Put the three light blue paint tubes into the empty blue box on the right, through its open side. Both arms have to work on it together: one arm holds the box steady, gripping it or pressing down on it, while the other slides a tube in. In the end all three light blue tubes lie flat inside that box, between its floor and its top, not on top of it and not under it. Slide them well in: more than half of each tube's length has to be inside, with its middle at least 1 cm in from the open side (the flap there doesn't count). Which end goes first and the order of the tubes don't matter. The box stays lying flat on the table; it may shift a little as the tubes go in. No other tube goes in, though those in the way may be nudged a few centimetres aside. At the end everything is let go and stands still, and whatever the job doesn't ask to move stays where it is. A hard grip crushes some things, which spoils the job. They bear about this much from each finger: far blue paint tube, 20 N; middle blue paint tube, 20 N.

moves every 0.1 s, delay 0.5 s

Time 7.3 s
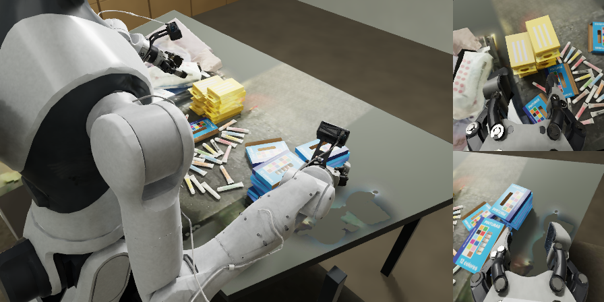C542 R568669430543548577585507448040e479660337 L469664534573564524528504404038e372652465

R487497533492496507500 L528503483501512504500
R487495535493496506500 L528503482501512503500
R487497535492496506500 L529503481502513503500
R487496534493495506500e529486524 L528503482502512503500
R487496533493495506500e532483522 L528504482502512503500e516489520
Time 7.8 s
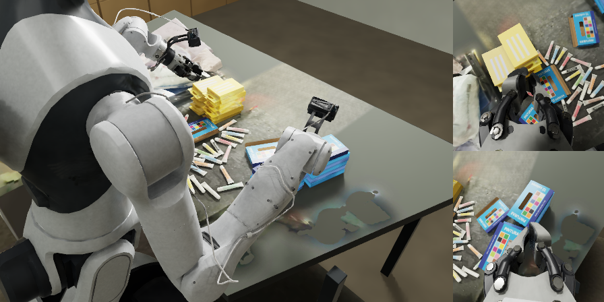C542 R561668444532563571587511452000e489659349 L482665525573568511508507401002e378651473

R488499532490495506500 L529506481502513503500e517487521
R488498531491495506500 L526507484503512503500
R488502532492495506500 L526511484503512503500
R488508532491496506500e522476526 L527515482503513503500
R489509529492496506500e522475522 L524515483502512503500e519488513
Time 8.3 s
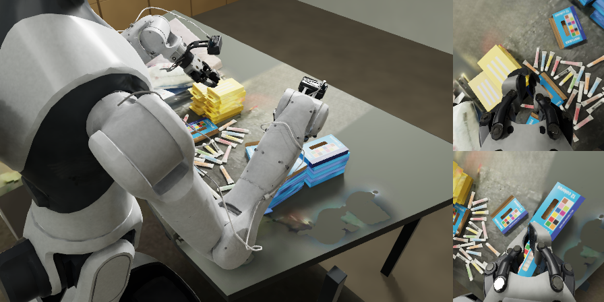C542 R554668460518576563589515456000e500654364 L496667515570572497486510401002e387648480

R496516520492496503500 L521518485502511502500e515487514
R496524517493496504500 L519524487504511503500
R493529517493496505500 L519528485503512503500
R496529512495497504500e507486513 L519527484502511502500
R498527508496498502500e508489506 L514526489502509502500e515486510
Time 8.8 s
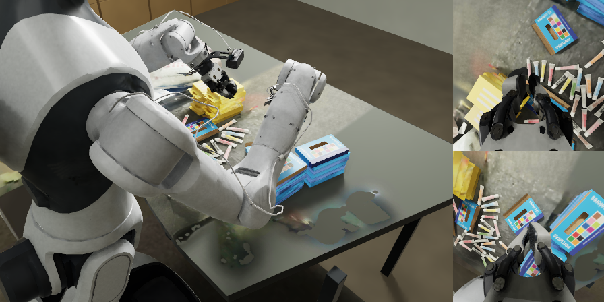C542 R547672477503587550590520461000e510644379 L511674505564576485462513408002e399643486

R503525501496499501500 L511522490502508502500e511484514
R501520502497499501500 L507519496503506502500
R499513503 L505513496502504501500
R499510503499499501500 L504511495501503501500
R500509502499499501500e505493504 L505509496501503501500e507488509
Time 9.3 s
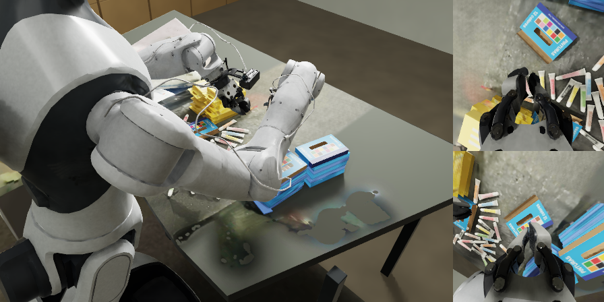C542 R545685483495591542591522464000e513638387 L519686498558578477446516417002e406640489

R500508502498499500500e505493503 L504508497501503501500e507486511
R503507500 L502507501502503501500
R501506501499499500500 L502507499501502501500
R499506502 L503507497501502501500
R500506502 L503506497501503500500e506490506
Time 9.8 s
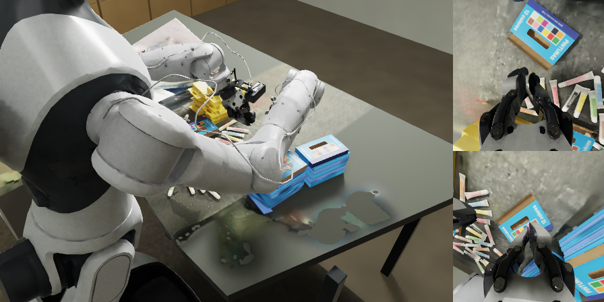C542 R545693484492592539591523465000e514636389 L522693495555580475439517422002e411635491

R500504501499500501500 L502504498e505488509
L499503503
R499499502 L500501502
hold
hold
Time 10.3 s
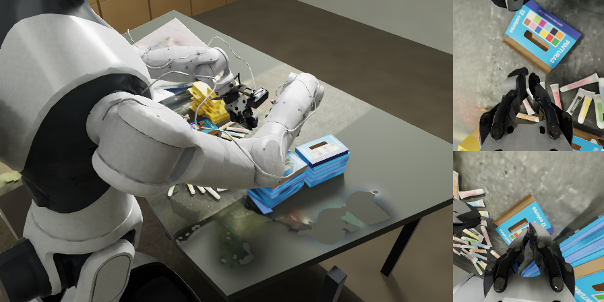C542 R546697484492592537591522465000e514634391 L524696493554580473436518425002e414632493

hold
hold
hold
hold
R499504499
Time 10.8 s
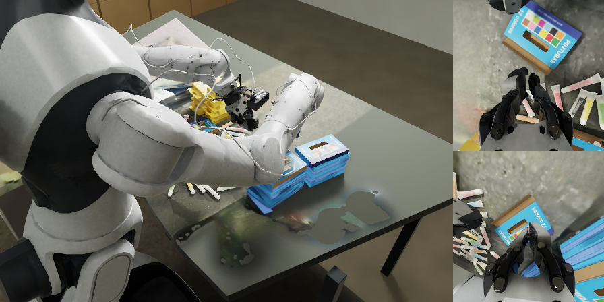C542 R545697484491593537591523465000e514634391 L524697494553581474436518426002e414630495

R499509498
R499513497
R498512497
R498511498
R499512499
R499514497
R499512497
R499509498
R499506499
R499506499
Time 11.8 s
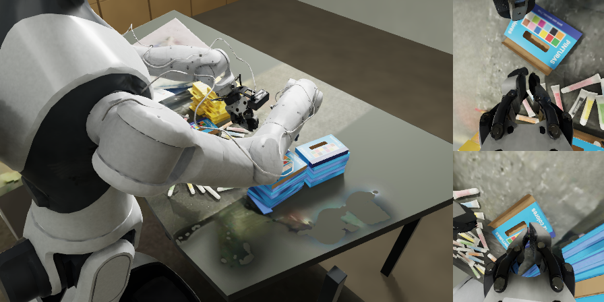C542 R545702484491592537591523465000e513634392 L524697494553581474436518426002e415629495

R500506499
R500505499
R500504499
R500504500
R500504500
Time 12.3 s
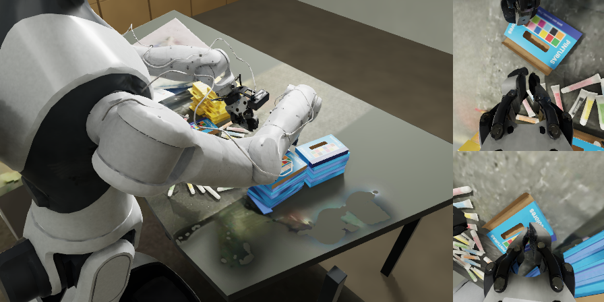C542 R545705483491593537591523465000e513634392 L524697494553581474436518426002e415629495

R500504499
R500503498
R500503498
R500503498
R500503498
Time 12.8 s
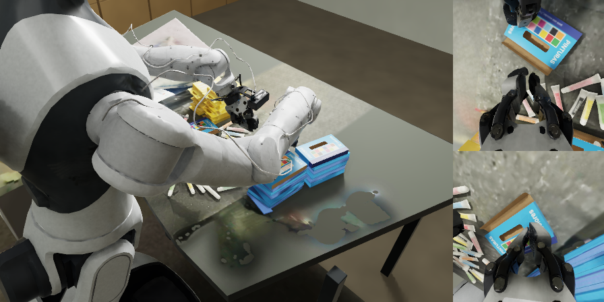C542 R545707484491592537591523465000e512634392 L524697494553581474436518426002e415629495

R500504498
R500504498
R500504498
R500503498 L500502498500500500517
R500503498 L500504497500500500517
R500503498 L500505496500500500510
R500502498 L498507495
R500502498 L498508495e500495504
R500502498 L499507494e501494505
R500503498 L499506498
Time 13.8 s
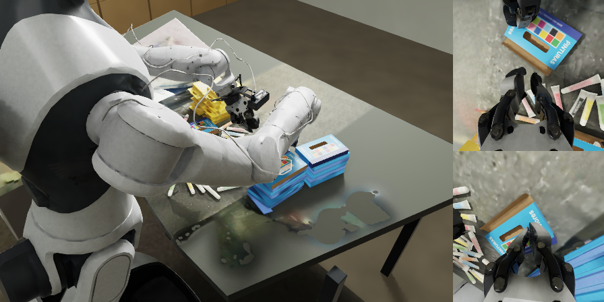C542 R545707484491592537591523465000e512634393 L524697494553580474436518426017e415629495

R500504498 L500505498
R500504498 L499506497
R500504498 L499507496
R500503498 L499508496
R500502498 L499508497e503497502
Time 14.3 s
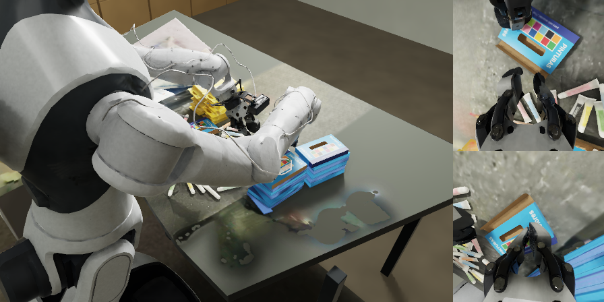C542 R545707484491592537591523465000e512634393 L524700491553580474436518426018e415629496

R500501498 L498508499e502496502
R500500499 L498508503
R500501499 L499507504
R500502499 L499506502
R500502498 L499506502
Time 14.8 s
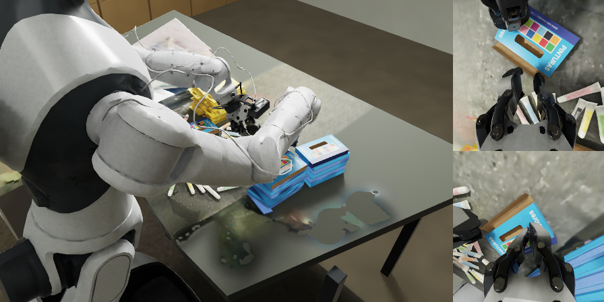C542 R545707484491592537591523465000e512634393 L524703489554580473436518425018e416629495

R500502498 L499507503
R500502499 L499506502
R500502499 L499505502
R500502498 L499505502e503495502
R500502498 L499505502e503494503
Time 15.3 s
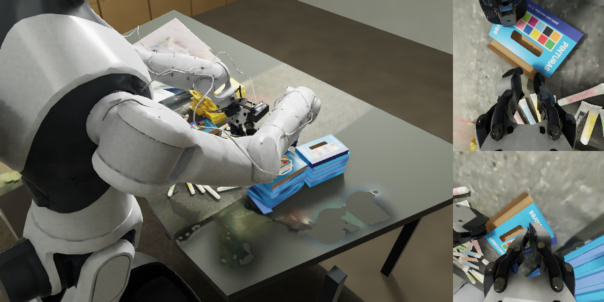C542 R545707484491592537591523465000e512634392 L524706490553580474436518426018e417628495

L499504504
L499503503
L499503502
L499503502
R500501499 L498504502
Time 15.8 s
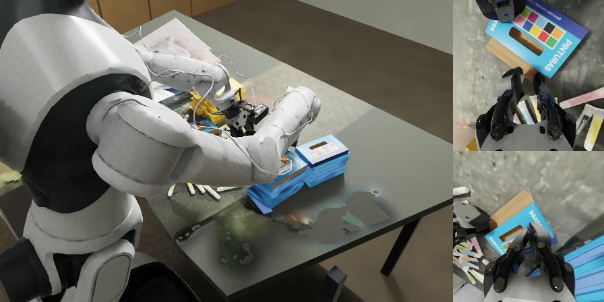C542 R545707484491592537591523465000e512634393 L524708491553580473436518426018e418628495

L500500500
L500500500500500500500
hold
hold
hold
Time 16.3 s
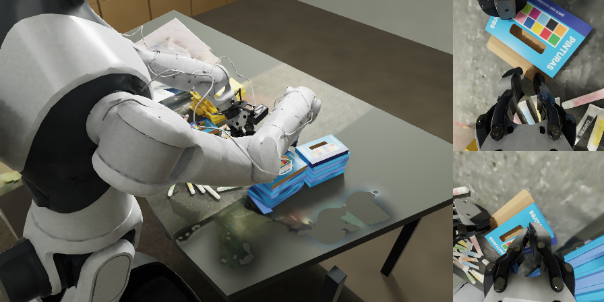C542 R545707484491592537591523465000e512634393 L524709491554580473436518425018e419627495

hold
L498500504
L498499508
L493489504
L488479499
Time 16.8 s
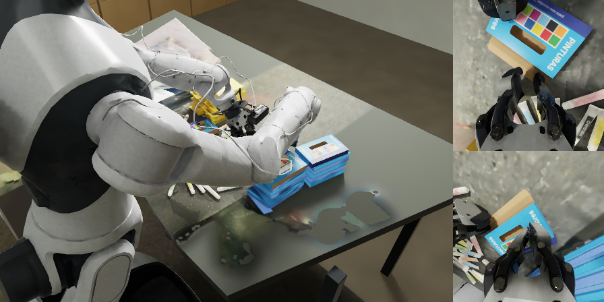C542 R545707484491592537591523465000e512634393 L524708491554580473436518426018e418627495

L480480489500499499500
L472488484
R500501498 L469494482499499500500
R500501498 L470495483
R500502499 L468497483500499500500
R500503499 L468499483
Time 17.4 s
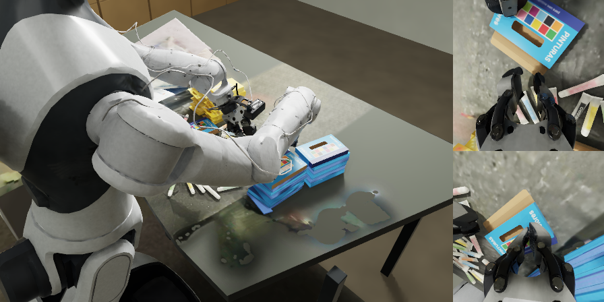C542 R545707484491592537591523465000e512634392 L517702491554580475437519425018e409626499

R500502499 L468498482499499501500
R500501498 L467498483
R500500498 L468498483500499500500
L468499483500498500500
R500501499 L467499482
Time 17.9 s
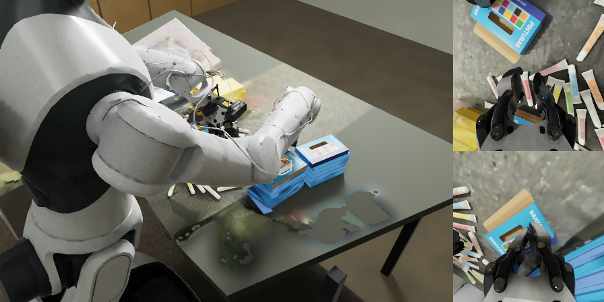C542 R545707484491592537591523465000e512634392 L503701484554581476439519423018e393627503

R500502499 L467500483500499501500
R500503499 L468501484
R501503499 L471501484500500501500e476497495
R501502499 L475501487e479498494
R501501499 L481500490499499500500
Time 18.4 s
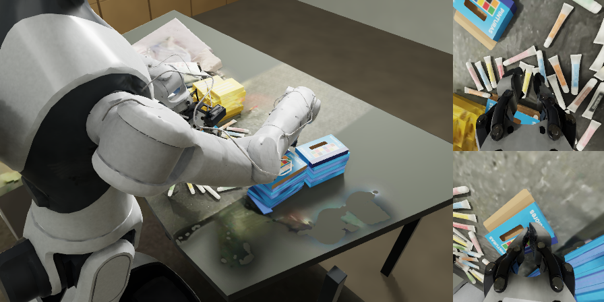C542 R545707484491592537591523465000e512634392 L487700477555581478441519421018e378625504

R500499499 L487500493
R500498499 L490499494500499500500
L491500494
R501500500 L491501494
R501501500 L492501495
